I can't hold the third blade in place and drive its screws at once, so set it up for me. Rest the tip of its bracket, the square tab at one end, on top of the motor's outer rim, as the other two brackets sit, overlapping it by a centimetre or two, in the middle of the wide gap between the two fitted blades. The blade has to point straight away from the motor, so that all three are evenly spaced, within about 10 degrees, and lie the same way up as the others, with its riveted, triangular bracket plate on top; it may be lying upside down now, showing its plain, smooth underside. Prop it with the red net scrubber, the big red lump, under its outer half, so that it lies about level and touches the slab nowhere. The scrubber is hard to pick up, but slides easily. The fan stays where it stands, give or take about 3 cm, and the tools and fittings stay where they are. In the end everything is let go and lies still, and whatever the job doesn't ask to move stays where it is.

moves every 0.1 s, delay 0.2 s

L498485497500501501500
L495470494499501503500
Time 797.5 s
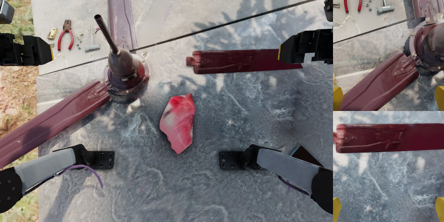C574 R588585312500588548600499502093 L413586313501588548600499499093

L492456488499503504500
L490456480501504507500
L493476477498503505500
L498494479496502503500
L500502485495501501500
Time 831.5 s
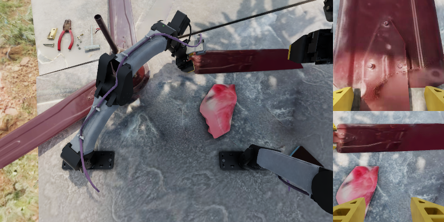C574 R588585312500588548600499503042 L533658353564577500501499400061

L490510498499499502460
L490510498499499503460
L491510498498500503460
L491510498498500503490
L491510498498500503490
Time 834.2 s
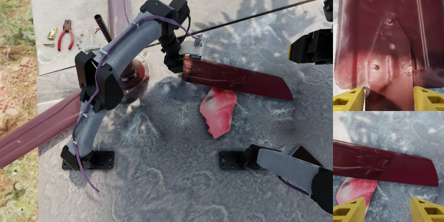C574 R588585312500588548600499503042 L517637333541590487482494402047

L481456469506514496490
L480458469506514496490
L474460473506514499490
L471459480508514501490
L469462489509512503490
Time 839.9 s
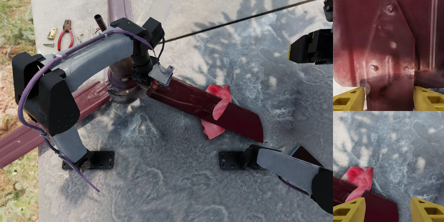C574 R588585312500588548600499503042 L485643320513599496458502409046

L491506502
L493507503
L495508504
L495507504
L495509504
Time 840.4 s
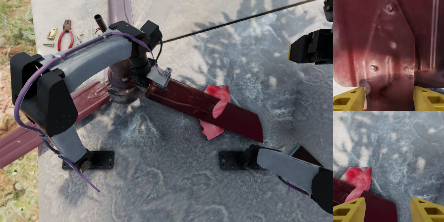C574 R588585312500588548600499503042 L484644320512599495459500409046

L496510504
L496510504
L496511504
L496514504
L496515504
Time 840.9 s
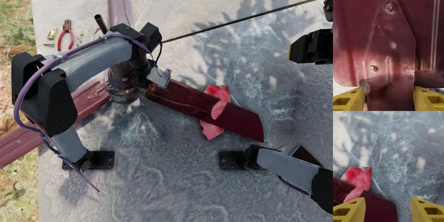C574 R588585312500588548600499503042 L484646320512599496459501409046

L496518504
L496520504
L500500500500500500490
hold
hold
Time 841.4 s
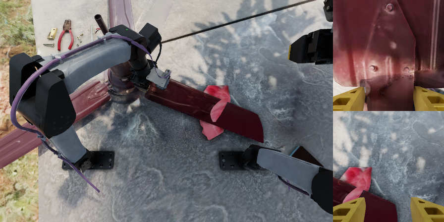C574 R588585312500588548600499503042 L483646320513599497459503409046

hold
L500498501
L500495501
L500494501
L500493504
L500493507
L501493507
L502496510500499499490
L503499512
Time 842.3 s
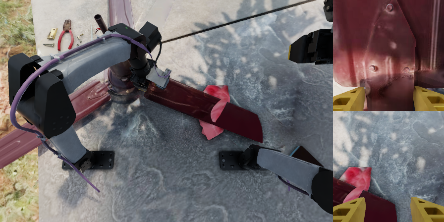C574 R588585312500588548600499503042 L483645320512599497459502409046

L504501513499498497490
L505505513499498497490
L505508512499497497490
L505508511499497497490
L505510511499497497490
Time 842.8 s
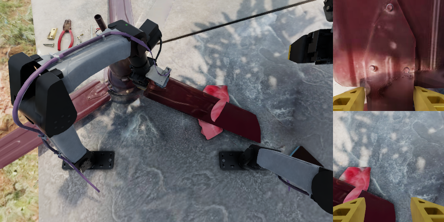C574 R588585312500588548600499503042 L483644321510599498458502409046

L505513511500497496490
L505513511500497496490
L505515511500497496490
L505518511500497496490
L505519511500497496490
L505521511500497497490
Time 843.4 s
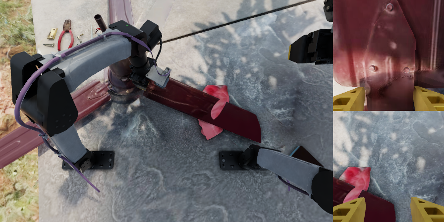C574 R588585312500588548600499503042 L482645321510599497458501409046

L505523510500497497490
L505524510500497497490
L505523510500497497490
L500500500500500500490
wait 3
L502498502
L503495502
L503495502
L505495504
L508496505500498499490
L509497506
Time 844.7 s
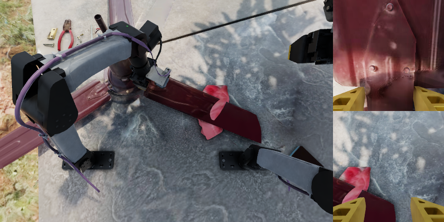C574 R588585312500588548600499503042 L482645321510599497458502409046

L511500507
L514502508500497498490
L515503508500497498490
L514506508500497497490
L513509508500497497490
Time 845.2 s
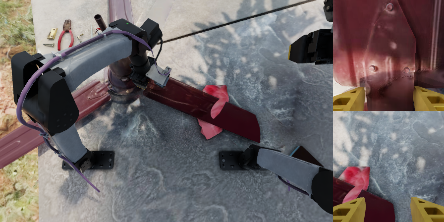C574 R588585312500588548600499503042 L482644322508600497457501410046

L512510507500497497490
L512512507500497497490
L512514508501497497490
L513514508501497497490
L513517507501497497490
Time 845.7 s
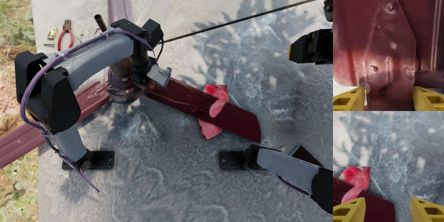C574 R588585312500588548600499503042 L483645322508600497457500410046

L513519507501497497490
L512519507501497497490
L512521507501497497490
L511524507501497497490
L511524507500497497490
L500500500500500500490
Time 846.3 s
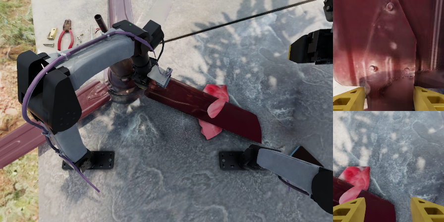C574 R588585312500588548600499503042 L483645322508600497457501410046

L500500500
hold
hold
L504506501499499499485
L507506500498499497500
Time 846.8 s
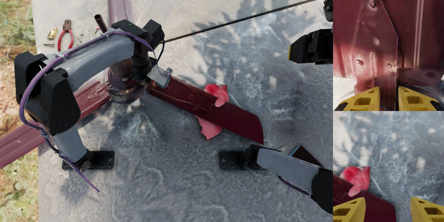C574 R588585312500588548600499503042 L482644322506600499456501410008

L508506499498500496500
L508506499498500496500
L508497499498499496500
L509487500498499496500
L512485507497499495500
L516483517498498494500
L519490524498497494500
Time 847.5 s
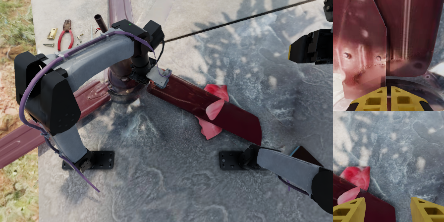C574 R588585312500588548600499503042 L481643322503600499456500410000

L516500525495497495500
L515504525494496495500
L516503524494496494500
L517501523495496493500
L518500522495497493500
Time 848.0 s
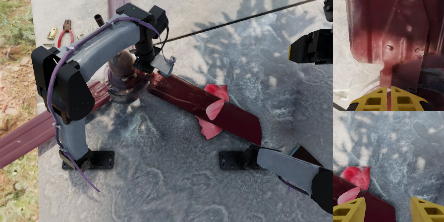C574 R588585312500588548600499503042 L485640331503600500458501409000

L515501514494498493500
L512508508494498493500
L510513503493498494500
L511514504495498493500
L513515504496498492500
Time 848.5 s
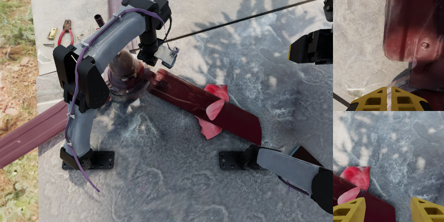C574 R588585312500588548600499503042 L488641339504600498460500408000

L512513503497498492500
L512514503497498492500
L512516504498498492500
L513517505499498491500
L514517506499498491500
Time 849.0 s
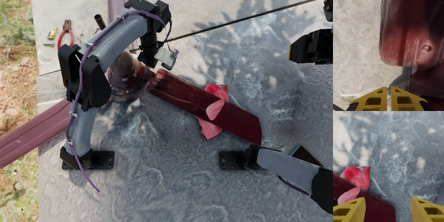C574 R588585312500588548600499503042 L487644339502600495461497408000

L514511507500498491500
L515506509500498490500
L514505507500498491500
L514505506499498491500
L514505506499498491500
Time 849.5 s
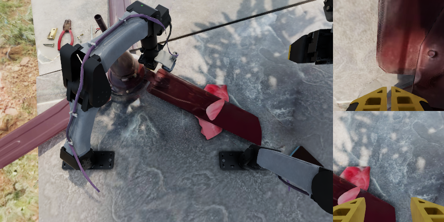C574 R588585312500588548600499503042 L487648339502600495461496408000

L514505506499498491500
L514505506499498491500
L514505506499498491500
L513505506500499492500
L510504505500499494500
L508501503500499496500
L506499501500500497500
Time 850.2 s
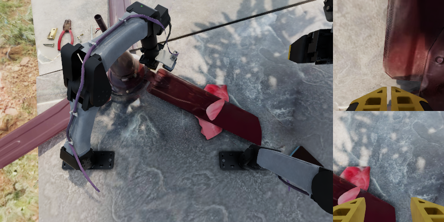C574 R588585312500588548600499503042 L489649340507600494461497408000

L504500501
L504499502
L504499502
L504499501
L504499501
L504499501
L504499501
L504499501
L503499501
L502499502
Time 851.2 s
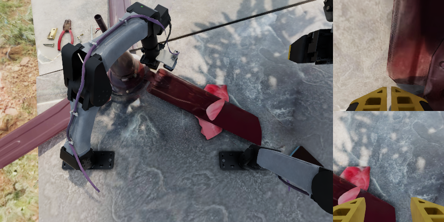C574 R588585312500588548600499503042 L490649340508599494461498408000

L502499501
hold
L501499501
L501499501500500499540
L501499501500500499540
L501499501501500500540
L500499500500500500535
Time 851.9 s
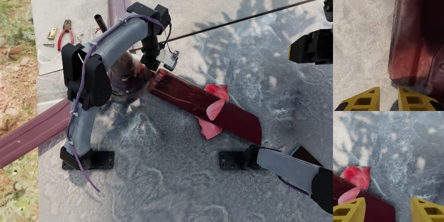C574 R588585312500588548600499503042 L490649340509599494461498408014

L498500499499500501528
L496500495498500502511
L495502494497500503500
L495502494497500503500
L495502494497500503500
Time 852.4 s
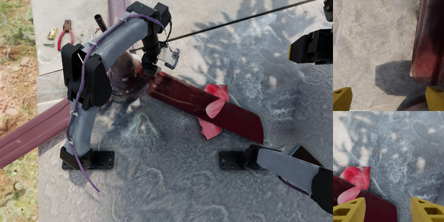C574 R588585312500588548600499503042 L492649342512599497461502408073

L495502494497500503500
L495502494497500503500
L495501494497500502500
L495501494497500502500
L495501494498500502500
L495501494498500502500
L495501494498500502500
L495501494498500502500
L495501494498500502500
L495501494498500502500
L495501494498500502500
L495501495498500502500
L495501495498500502500
L495501495
L495498495
L495495495
L495492494
L495490493
L494488492
L494486492
L494484493
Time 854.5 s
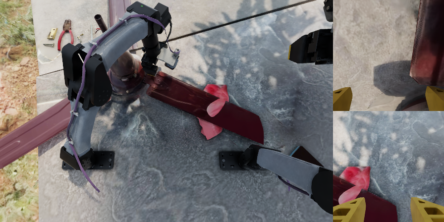C574 R588585312500588548600499503042 L492649342512599496462501408073

L495482493
L495479495
L496475496
L498463496501501499500
L500452498502501496500
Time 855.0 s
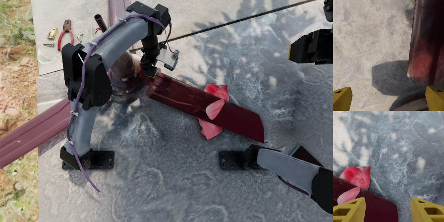C574 R588585312500588548600499503042 L490649339510599492462496408073

L504446492503501493500
L505449484502501492500
L506451474501501491500
L509450470502501489500
L512451467502501489500
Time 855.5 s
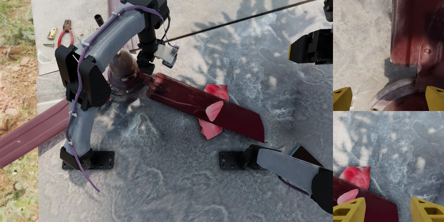C574 R588585312500588548600499503042 L489639335510599489462493408073

L516453467503502489500
L517464476503502490500
L514474485503502492500
L511482494503501493500
L509485498503500494500
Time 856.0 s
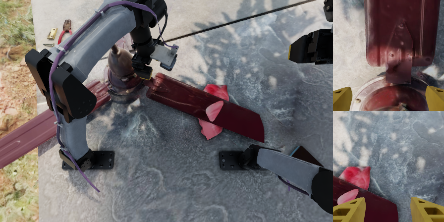C574 R588585312500588548600499503042 L490627325516598487461494408073

L509485498503500494500
L509484499504501494500
L509484499504501494500
L509484499504501494500
L509484499504501494500
L509484499504501494500
L509484499504501494500
L508485499504501495500
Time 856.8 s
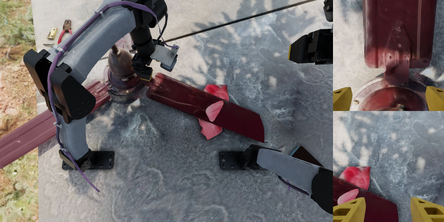C574 R588585312500588548600499503042 L490627324516598486462494408073

L507487500504501496500
L506492501503501497500
L505497502
L505498503
L505498503
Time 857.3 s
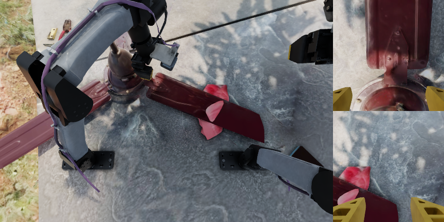C574 R588585312500588548600499503042 L491623323519597488461496408073

L505498503
L505498503
L504498503
L504498503
L504498504
L504498504
L504498504
L504498504
L504498504
L503498504
L503498504
L503498504
L503498504
L503498504
L503498504
L503498504
L503498503
L502498502
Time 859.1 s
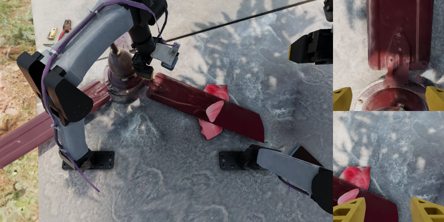C574 R588585312500588548600499503042 L491623323520597489461497408073

done
